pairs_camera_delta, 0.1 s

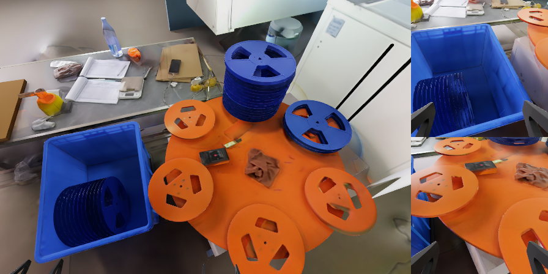R 42 378 526, 1 -55 83, 100 2 1, 89. L -452 355 512, -1 -58 82, 100 0 1, 89. Base. Camera 812, 1 -56 -83

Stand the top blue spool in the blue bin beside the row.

R: position x=+0 y=+0 z=+0 | base forward=+10 left=+2 turn_left=+0.6
